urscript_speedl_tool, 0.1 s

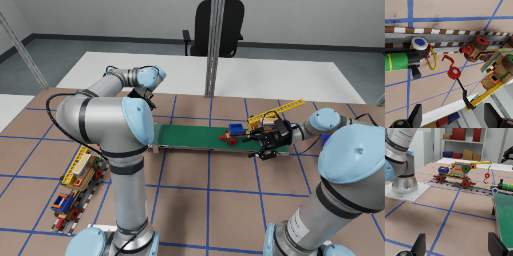R 235 675 500, -94 31 -16, -19 -8 98, 72. L -357 694 691, -69 59 -42, 19 -42 -89, 75. Camera 897, 1 74 67, 100 -1 0

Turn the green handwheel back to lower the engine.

speedl(in_tool([0.000, 0.000, 0.000, 0.00, 0.00, 0.00]), a=5) # right
rq_move(45) # right
speedl(in_tool([0.003, 0.000, 0.005, 0.00, 0.00, 0.00]), a=5) # left
rq_move(37) # left
